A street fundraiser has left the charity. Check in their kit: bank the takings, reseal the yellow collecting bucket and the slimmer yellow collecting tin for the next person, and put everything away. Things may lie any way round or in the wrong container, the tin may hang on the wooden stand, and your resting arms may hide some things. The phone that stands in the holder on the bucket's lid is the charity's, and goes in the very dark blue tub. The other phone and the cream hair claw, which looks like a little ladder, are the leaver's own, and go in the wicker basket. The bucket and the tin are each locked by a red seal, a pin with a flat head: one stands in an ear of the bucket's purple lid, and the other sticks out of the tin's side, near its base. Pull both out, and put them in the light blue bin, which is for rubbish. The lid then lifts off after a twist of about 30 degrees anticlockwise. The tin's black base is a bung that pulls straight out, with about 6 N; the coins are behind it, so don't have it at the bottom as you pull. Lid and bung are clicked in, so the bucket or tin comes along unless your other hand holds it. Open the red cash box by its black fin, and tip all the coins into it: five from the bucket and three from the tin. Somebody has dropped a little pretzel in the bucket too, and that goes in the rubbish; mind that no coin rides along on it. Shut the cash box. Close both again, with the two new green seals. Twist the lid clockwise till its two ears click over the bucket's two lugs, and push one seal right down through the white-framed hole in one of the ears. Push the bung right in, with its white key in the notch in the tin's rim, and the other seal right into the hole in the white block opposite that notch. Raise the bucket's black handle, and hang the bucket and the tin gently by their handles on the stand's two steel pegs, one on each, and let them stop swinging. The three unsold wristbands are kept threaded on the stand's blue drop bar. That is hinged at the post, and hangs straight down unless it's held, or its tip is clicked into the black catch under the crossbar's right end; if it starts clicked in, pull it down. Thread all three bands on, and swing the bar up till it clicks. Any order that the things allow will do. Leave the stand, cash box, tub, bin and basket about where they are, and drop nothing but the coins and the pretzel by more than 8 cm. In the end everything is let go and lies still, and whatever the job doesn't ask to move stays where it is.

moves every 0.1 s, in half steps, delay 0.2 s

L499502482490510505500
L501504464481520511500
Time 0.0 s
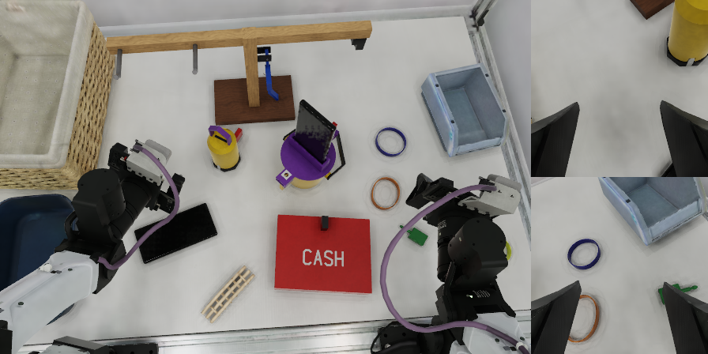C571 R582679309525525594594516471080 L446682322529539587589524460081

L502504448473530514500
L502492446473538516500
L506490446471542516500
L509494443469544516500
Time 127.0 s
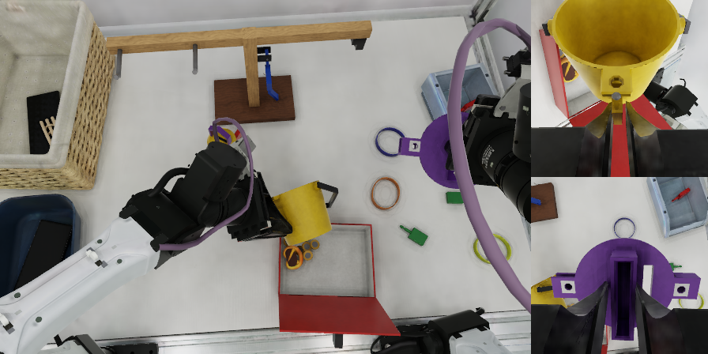C571 R566626306506566575600502491023 L506669288566571525572431507008

R449530516493470493490 L486486573578514498493
R449530516492472495490 L491480563564508497493
R432542523490462495490 L482490569564506501493
R422546526490458495490 L483494567564506501493
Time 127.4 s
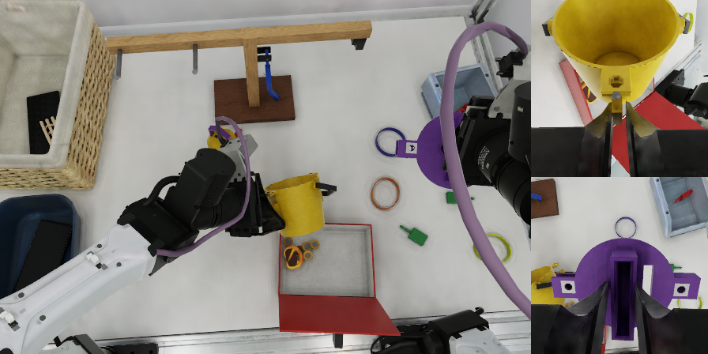C571 R564627306503567574600500496023 L504672292569564534571433481008

R432534523494464498490 L491486559556506499493
R422538526492460497490 L491490559558506501493
R420540528492456495490 L493492566562508501493
R430534522494462498490 L493492558552504498493
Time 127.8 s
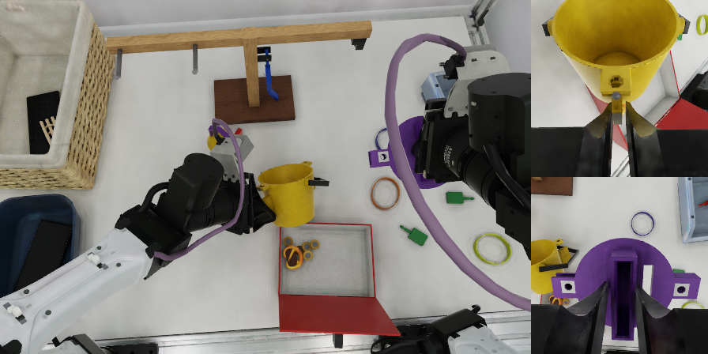C571 R556632308493571570599497513023 L500676297570558541571440464008

R422540524492458497490 L489498559554506500493
R418540521492454497490 L489496561558508499493
R428532518494462500490 L495486558554506498493
R420536520492458497490 L496486556556508497493
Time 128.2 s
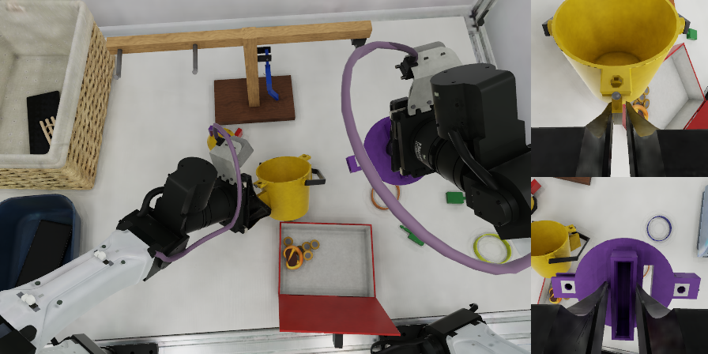C571 R548637311484574565595495529023 L498680301571553546570450450008

R416536521492454497490 L496484556560512497493
R428524518496462500490 L498476552555510494493
R418524521496456502490 L494480554556510497493
R414520521496454502490 L496478554560512497493
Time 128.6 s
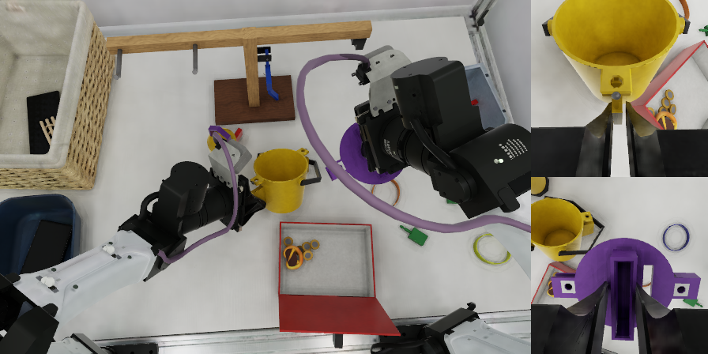C571 R539644313477579556588493546023 L496684305573546551568462437008

R424508520500460504490 L500472548555510494493
R414518519496456502490 L496476550556512497493
R412524517494452502490 L494474552560514497493
R425514514496460504490 L496470546554512496493
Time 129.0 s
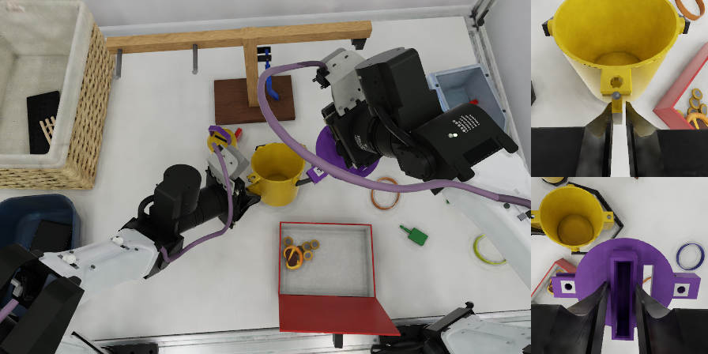C571 R531649316470582548579494561023 L494688310575539553564475428008

R419524512492456501490 L495496542550510496493
R419528510490454501490 L499514536548508496493
R425518508494460502490 L499514532541506495493
R419528504490456499490 L498510524528502496493
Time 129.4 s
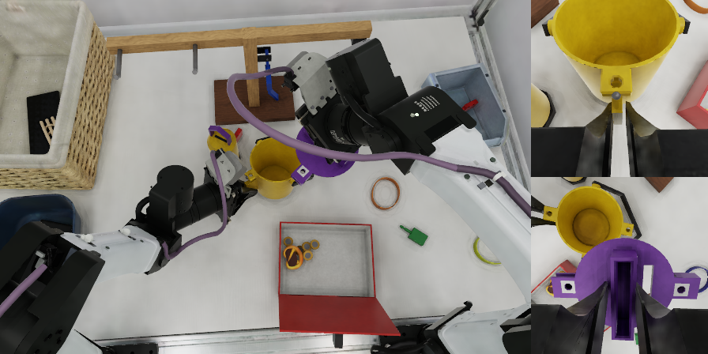C571 R524653319464585540569495573023 L493690313578532554560487421008

R420536498486452497490 L493506515516496497493
R430522498488458499490 L493502511508494499493
R434536495486460499490 L491502511506494498493
R445542486486464499490 L491502509504494500493
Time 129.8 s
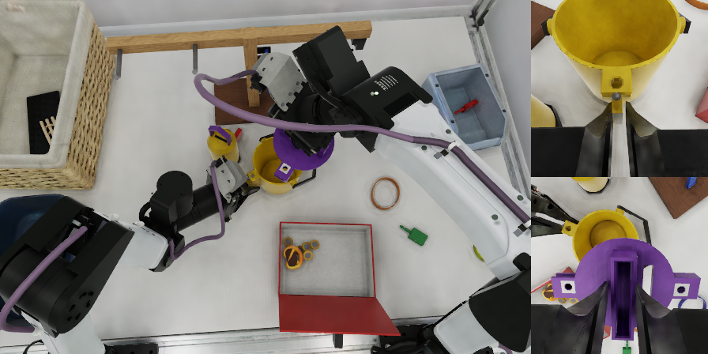C571 R512657324459586530552495585023 L494693316582522554555499417009

R447540486486466499490 L491504509504494500493
R455542484488474501490 L491504509502492500493
R469540481490480501490 L491504509502492500493
R480534478492486503490 L491504509500492500493
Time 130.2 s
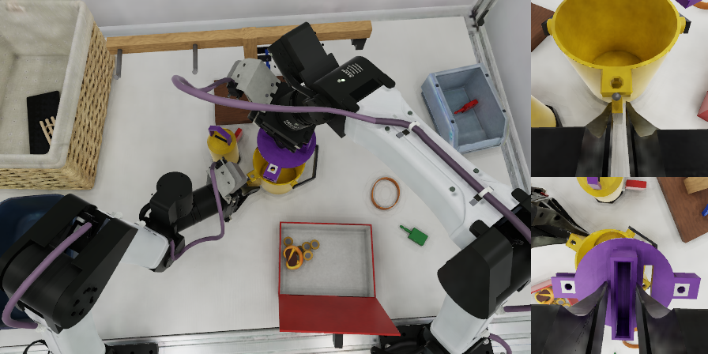C571 R506663326458588521540497592023 L494693316582521553555500416009

R484532481494490505490 L491504509500492500493
R484536479492492505490 L491504509500492500493
R484528481494492505490 L491502507500492500493
R481522484494494505490 L491502507500492500493
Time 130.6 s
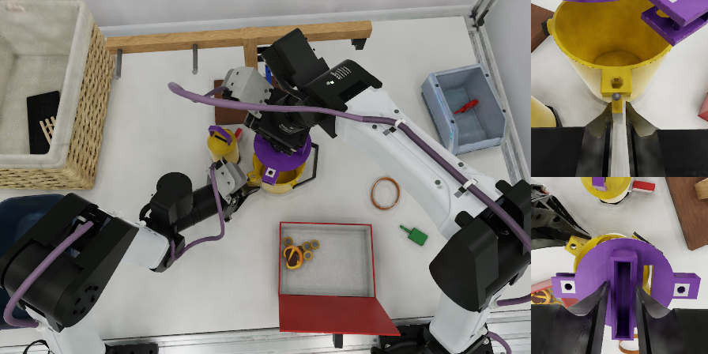C571 R505668325458589518536498593023 L494693316582521554555500416009

R481522484496494506490 L491502507500494500493
R483526483494494505490 L494502505
R484526481494494505490 L496502506
R484518481494494504490 L496502504
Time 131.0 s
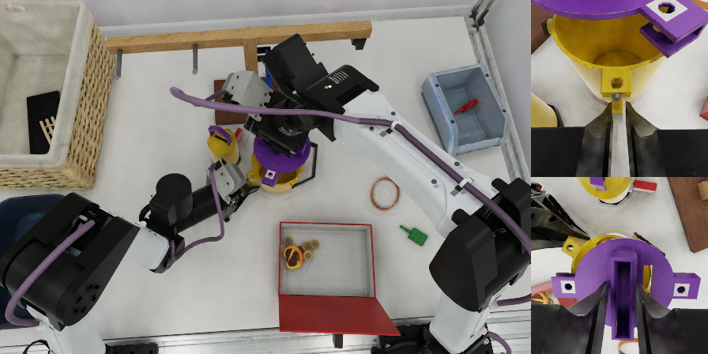C571 R505670325458589518536498593023 L493693316581520555556501417009

R483510483494494505490
R483508483494494505490
R484508481494494505490
R484508481494494504490
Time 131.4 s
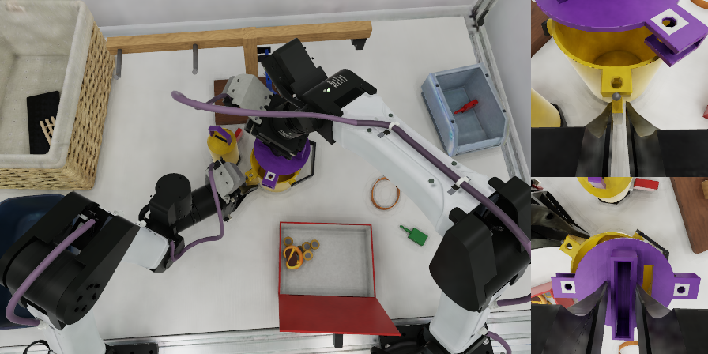C571 R505672325458589518536498593023 L493693317581520556557501418008

R485508481494494504490
R489506485494496502490
R497508492494498502490
R502506496
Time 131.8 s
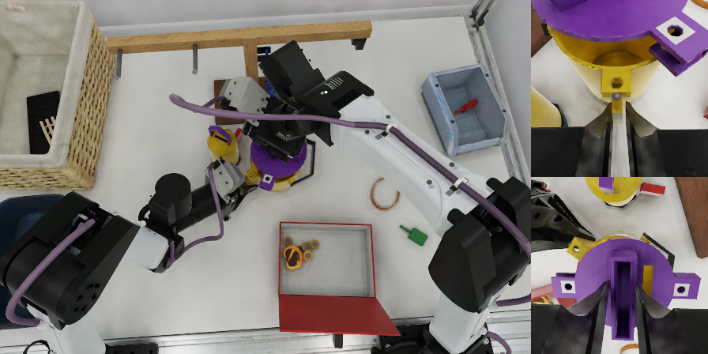C571 R503672324456588516534500594023 L493693317581520556557501418008

R504506498
R506506500
R506506500
R506506500
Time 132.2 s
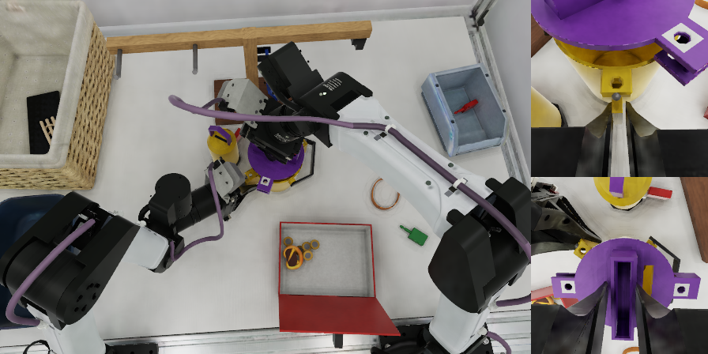C571 R502672323454588515533501595023 L493693317581520556557501418008

R506504500
R506500500
R506500500
R504500500
